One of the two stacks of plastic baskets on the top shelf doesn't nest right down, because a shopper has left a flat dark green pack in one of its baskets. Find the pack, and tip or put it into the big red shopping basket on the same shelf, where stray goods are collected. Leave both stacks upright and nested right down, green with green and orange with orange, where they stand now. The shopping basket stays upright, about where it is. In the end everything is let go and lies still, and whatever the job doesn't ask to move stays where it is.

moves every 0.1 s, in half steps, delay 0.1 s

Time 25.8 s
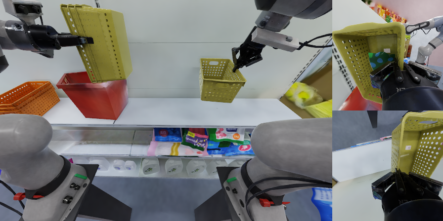C544 R580563378484597519404480518003e579483247 L427527373597507521522494403008e394483251

L416420527525492443492
L425426528524492453492
L445430526523492466492
L453434524523492472492
L457436523524492474491
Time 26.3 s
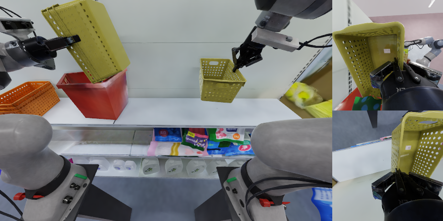C544 R580563378484597519404480518003e579483247 L416525373595480523521489403009e388480262

L456438521524492476491
L456442521522492477491
L456444521521492479491
L457444523521492479491
L457444523522492481491
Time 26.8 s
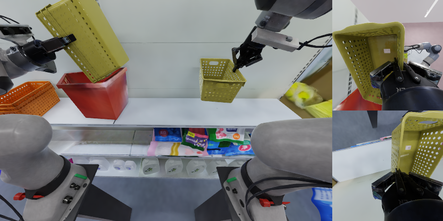C544 R580563378484597519404480518003e579483247 L412524373593470523520487403009e386479267

L461444522522490483491
L465446523523490487491
L471446523522492489491
L475444522522492491491
L475444522522492491492
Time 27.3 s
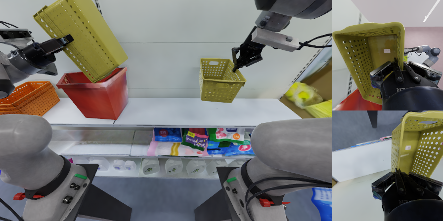C544 R580563378484597519404480518003e579483247 L410524373591465524520486403009e385478270

L475442522523492493492
L478452519517494495492
L485470513512496499492
L492486509506498498492
L497498503
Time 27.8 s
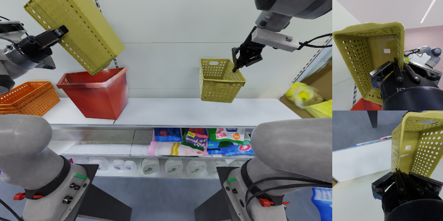C544 R580563378484597519404480518003e579483247 L407517376589461523523494403009e385478271

hold
hold
hold
hold
hold
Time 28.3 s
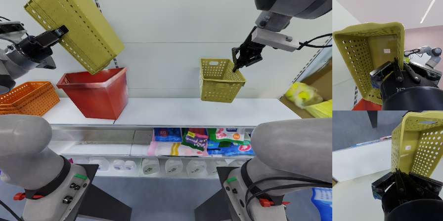C544 R580563378484597519404480518003e579483247 L406518376589460523523495403009e385478271

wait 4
L531496499501500516492
L561492501501500533492
L586492502502500549492
L601488495503502560492
L600488485500502565492
L592494481499500567492
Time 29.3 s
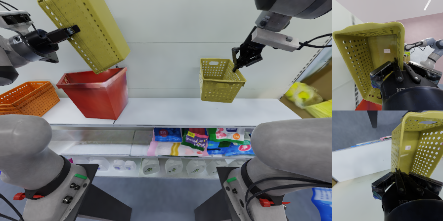C544 R580563378484597519404480518003e579483247 L418518379595477522523500403009e388479264

L585498483499498567492
L578500488499498567492
L572500491498498565492
L565498494500500565492
L555508490503508560492
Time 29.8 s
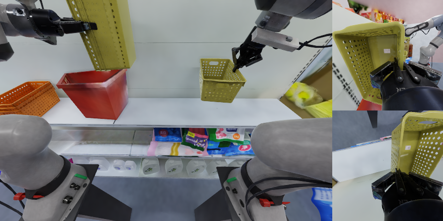C544 R580563378484597519404480518003e579483247 L438517376597515519518508402009e395484249

L545516485503518553492
L536528481506526548492
L530538481505532544492
L526542482506538542492
L524544489508542541492
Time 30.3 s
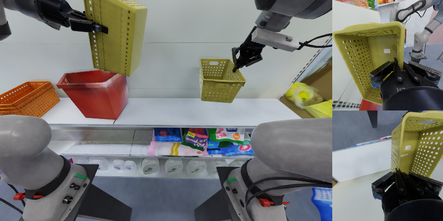C544 R580563378484597519404480518003e579483247 L447520369592538506501513401009e397484248

L522546496512544540492
L521546500514546540492
L520544503515546537492
L518542503517546537492
L514542506521546536492
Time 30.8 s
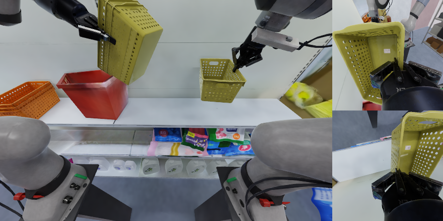C544 R580563378484597519404480518003e579483247 L454528363581556484470516406009e396481255

L512542507523546535492
L514542511524546533492
L512542513526546532492
L511544518528546531492
L511544522529546529492
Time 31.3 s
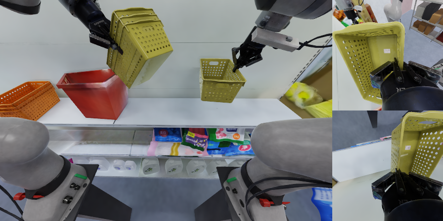C544 R580563378484597519404480518003e579483247 L460537359562573469439520423009e396479263

L513548530531546528492
L514552533533546526492
L516568539534546523492
L517580543535544521492
L508566541528534517492
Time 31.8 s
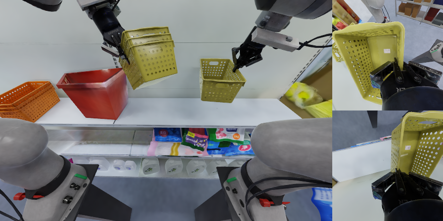C544 R580563378484597519404480518003e579483247 L465546359544583467419521445008e398478268

L509570543527532515492
L505578544529532514492
L504576543529530512492
L508584541529530512492
L510586543531534512492
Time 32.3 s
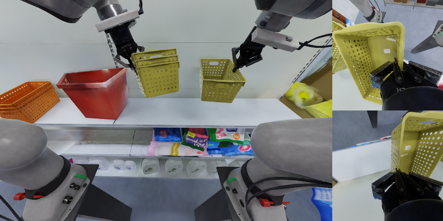C544 R580563378484597519404480518003e579483247 L470559362534589471409523465008e399478274

L509580543531532512492
L514582546530534510492
L517582549532534509492
L515576550531532507492
L519578551531534507492
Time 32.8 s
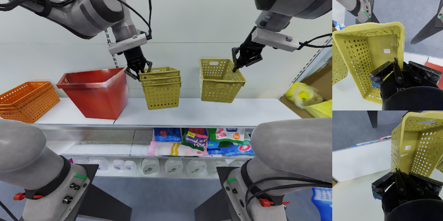C544 R580563378484597519404480518003e579483247 L474575365526594478404523485008e401478279

L521580550533536505492
L523576550531534506492
L527578550530534504492
L530578554530534502492
L530574554528532502492
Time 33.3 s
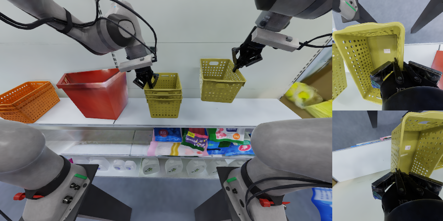C544 R580563378484597519404480518003e579483247 L479590370522597487403523506008e404478288

L527574550523526501492
L521568544519520501492
L518558541517514501492
L513546538515512502492
L511528532515510502492
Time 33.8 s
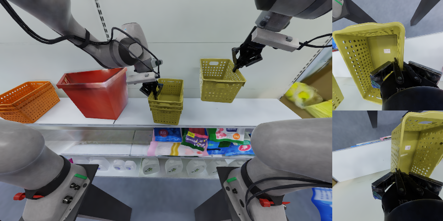C544 R580563378484597519404480518003e579483247 L483606374521597491404522518008e406480299

L508520529513510500492
L508514527513508500492
L505512526513508500492
L505514526513508502492
L505514524513508502492
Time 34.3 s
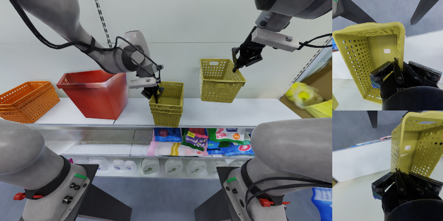C544 R580563378484597519404480518003e579483247 L484610375521597491404523519008e407482304

L505516524513508500492
L505516524513506500492
L505510524513506500492
L502506520511506501492
L501502518511508503492
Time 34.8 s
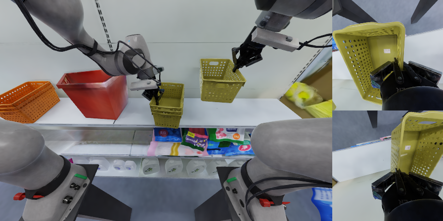C544 R580563378484597519404480518003e579483247 L485612375522597492405523519008e408482306

L501502518511508503492
L501502518511506503492
L501502516509506502492
L502502514509504502492
L501500510506502500492
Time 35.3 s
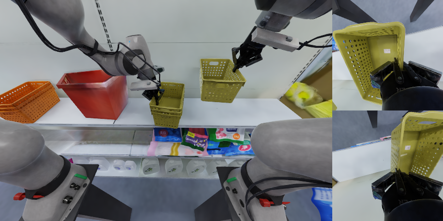C544 R580563378484597519404480518003e579483247 L484613377521598494405521522008e408483306

L502498506
L501496504
L501496502
hold
hold
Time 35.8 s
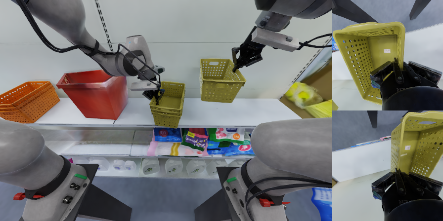C544 R580563378484597519404480518003e579483247 L485613378521598496405521524008e408483307

hold
L496498501
L496498501
hold
hold
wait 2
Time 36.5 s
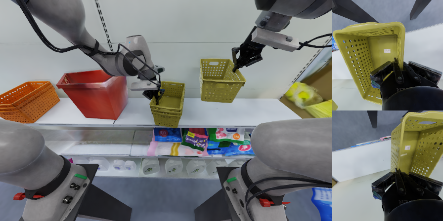C544 R580563378484597519404480518003e579483247 L485613378521598496405521523008e408483307

hold
L499498498500500500528
L499498498500500500528
L499498498500500500528
L499498496498500501517
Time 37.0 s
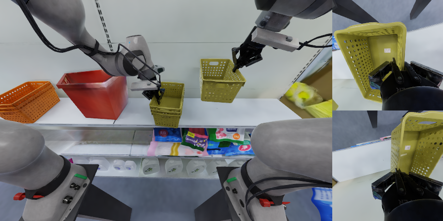C544 R580563378484597519404480518003e579483247 L485613378521598497405521523025e408483307

L497500497498500501506
L496500495
L496502495
L496502495
L496502495
L497502497
hold
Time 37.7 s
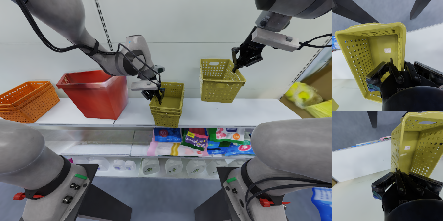C544 R580563378484597519404480518003e579483247 L485613378521598496405521523036e408483306

hold
L496470499
L492440500
L488412503
L493416504
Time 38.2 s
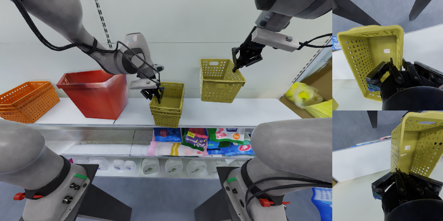C544 R580563378484597519404480518003e579483247 L483608378520598496405520522036e407482303

L491410505
L488412503
L487408504
L490428507
L476432509501502498500
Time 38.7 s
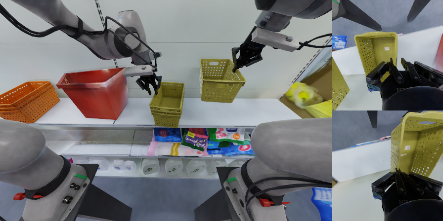C544 R580563378484597519404480518003e579483247 L480594378519598497404519522036e405479292

L461436509501500498500
L448432509503500497500
L460446507
L454448505503500497500
L444452502503500497500
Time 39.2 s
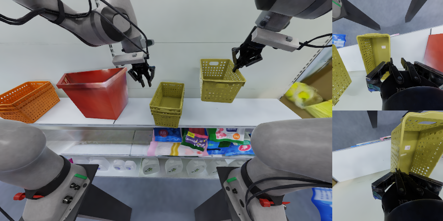C544 R580563378484597519404480518003e579483247 L471581379517599499404517520036e402478282

L432450501504498499500
L442460500
L437456500505500496500
L435454498506500498500
L427450500508498498500
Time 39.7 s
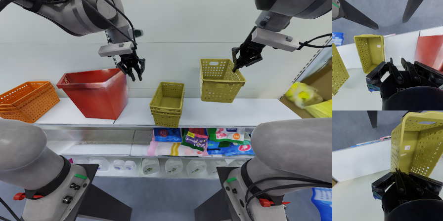C544 R580563378484597519404480518003e579483247 L459573379515599501403515518036e400478273

L440458501506500498500
R471500500 L435460500506500498500
R440502501 L430460502506500500500
R415502502 L420458505506500500500
R423502502500502500497 L433466505507500502500
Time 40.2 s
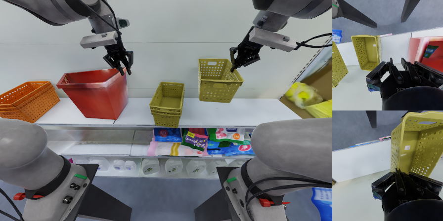C544 R576563378483597518404480518003e579483247 L448565379516599503402515515036e398479266

R424504504 L426470505507500504500
R423504506 L418472505508500506500
R415504508502504501497 L406472507510500505500
R430504510 L421476507507500504500
R427506513 L416476506507500504500
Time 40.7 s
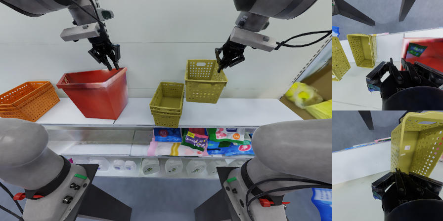C544 R560563377482597517404479518003e579483247 L434559380515599507402514512036e397480259

R423506514 L414476506508500506500
R413508517502504501497 L404474507509500508500
R426508518 L421480507508500506500
R425510520 L418478505508500506500
R419512524 L414478506508500506500
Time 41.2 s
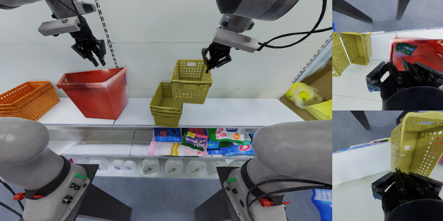C544 R546562376482597518404479518003e578483246 L420555380513599510401512508036e396482254

R408514527501504502497 L406474507508500506500
R421514527 L420478505506502507500
R420514534 L418476505506500507500
R418514541 L414476506506500507500
R413514544499504504497 L409472508509500508500
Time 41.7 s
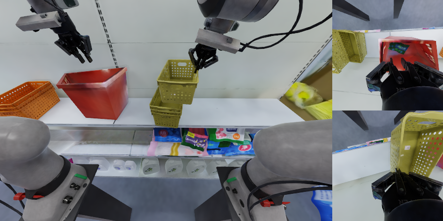C544 R532563376482597519404479519003e577482249 L405551381510598514401510505036e396483251

R423514541 L419474509506500507500
R446514535 L428476509506502507500
R467514530 L436476508506502507500
R483512526 L443478511504502507500
R488512522 L447478511504502505500
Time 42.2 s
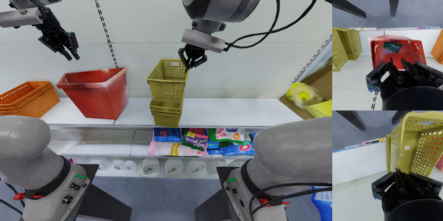C544 R523563379481597518404478519003e576480255 L392547380508598518400508502036e397484249

R487510520 L453480512504504505500
R489510520 L460482512504504505500
R489510518 L464482511502504506500
R491510513 L465484510502504506500
R492506509 L467484510502504506500
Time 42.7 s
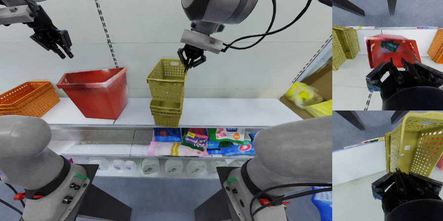C544 R522564381480596519405477520003e575480257 L387546381507598519400507501036e397484249

R497502503 L465484510502504506500
L470486511502504506500
R501496498 L476486509501504504500
R503496495 L480488510501504504500
R503498495 L482490509501504504500
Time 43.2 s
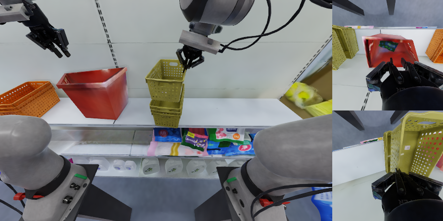C544 R521565382480596518405476520003e575479260 L384545381507598519400507501036e397484249

R505498496 L484490511501506504500
R505498496 L484490511501506504500
R505498496 L486492510501504504500
R505498496 L492496509
R505498496 L496500507
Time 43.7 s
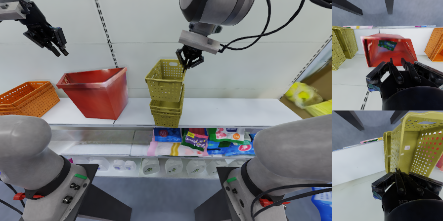C544 R521565382480596518405476520003e575479259 L382543381506598520400505502036e397484249

R505498496 L500502506
R505498496 L502504506
R505498496 L502504506
R505500496 L502504506
R505502496 L502504506
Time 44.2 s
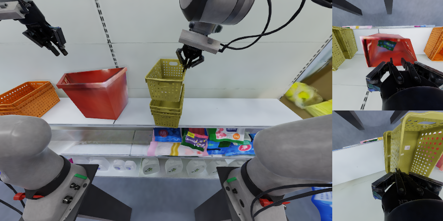C544 R521564382480596519405476520003e575479259 L382543381505598520400505503036e396484249

R505504496 L502502506
R505504496 L503500503
R505504496
R504502499
hold
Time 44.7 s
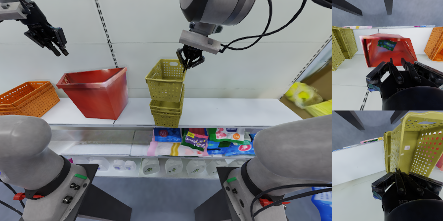C544 R521565381480596519405477520003e575479259 L382544382505598520400505503036e396483250

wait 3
R499528504
R498558507498496501497
R495572510
R491590513
R486600515501494504497
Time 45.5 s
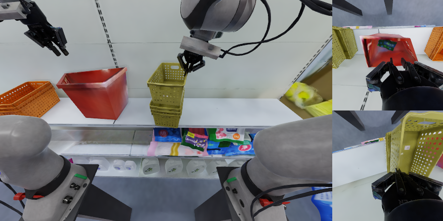C544 R523571380482597518405478521003e575479260 L382544382505598520400505503036e396483250

R482590516501494504497
R479584514499492504497
R477574513500492506497
R477566513500492506497
R478558511500494506497
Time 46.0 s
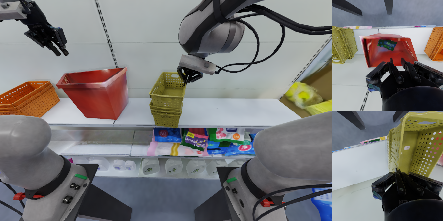C544 R524584381482597519405479521003e574478266 L382544382505598520400505503036e396483250

R478548509500494506497
R479542508500494506497
R479536506500494506497
R479534506500494506497
R481534506500494506497
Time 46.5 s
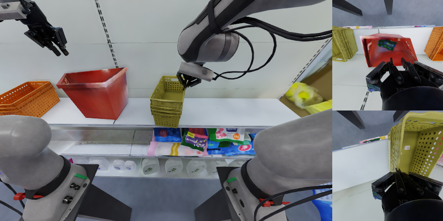C544 R523590382482597519405479521003e574478270 L382544382505598520400505503036e396483250

R481536506500494506497
R481536508500494506497
R481532508498494507497
R481526506498496507497
R481522506500496506497
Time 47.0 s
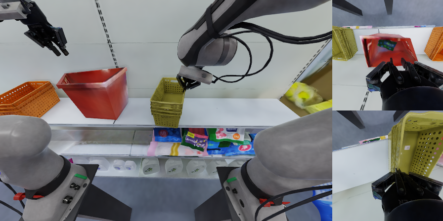C544 R523594381482597518405478521003e573478272 L382544382505598520400505503036e396483250

R481518508500496506497
R481516508500496506497
R481516508499496504497
R483514507499496504497
R487510506
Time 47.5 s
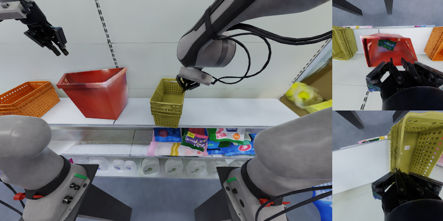C544 R522595382481596518405477520003e573478273 L382543382505598520400505503036e396483250

R491504505
R493498504
R494494502
R496494501
R498496501
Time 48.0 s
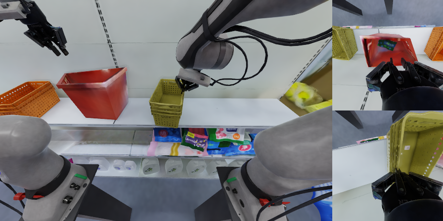C544 R521597382479596518405476519003e573477276 L382544382505598520400505503036e396483250

hold
hold
hold
hold
R501500498500500500540
R501500498500500500540
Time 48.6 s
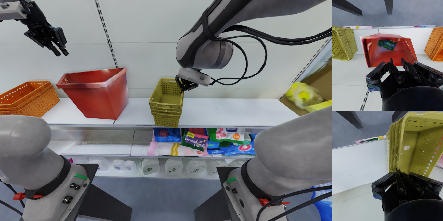C544 R521596383479596518405476519004e573477276 L382544382505598520400505503036e396483250

R501500498500500500540
R503500497499500498531
R503502497499500498519
R503502497499500498507
R503502497
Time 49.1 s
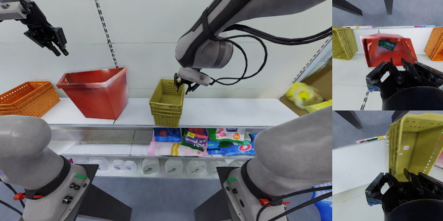C544 R520596383479596518405476519048e573478275 L382544382505598520400505503036e396484250

R504502499
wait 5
R508456491
R512410484501500496500
R502376472506500484500
R493356460511504472500
R477358449515506460500
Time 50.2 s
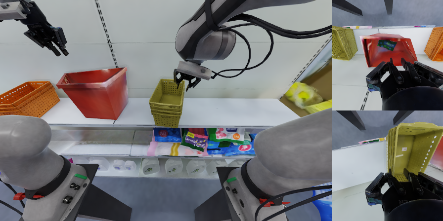C544 R520587381482597516404480517048e573478270 L382544382505598520400505503036e396484250

R464370440518506453500
R476412459515506464500
R492450481511506480500
R509482504506506492500
R518496513501506498500
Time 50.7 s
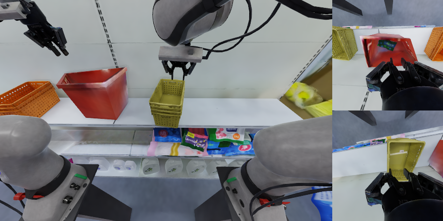C544 R513568371503597524401499516048e571481254 L382544382505598520400505503036e396484250

R516500512
R511500509
R504498505
hold
hold
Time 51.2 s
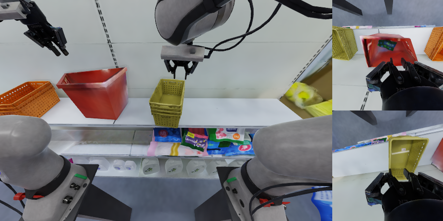C544 R515568372505597524402500518048e571481254 L382544382505598520400505503036e396484250

hold
hold
hold
hold
hold
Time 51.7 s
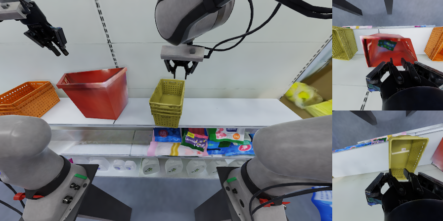C544 R515568373505597524402500519048e571481254 L382544382505598520400505503036e396484250

hold
hold
hold
hold
hold
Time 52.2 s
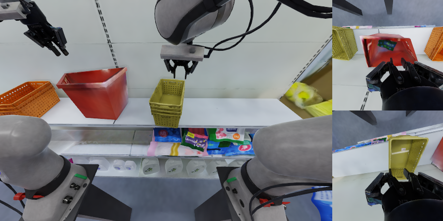C544 R515568373505597524402500519048e571481254 L382544382505598520400505503036e396484250

hold
hold
hold
hold
hold
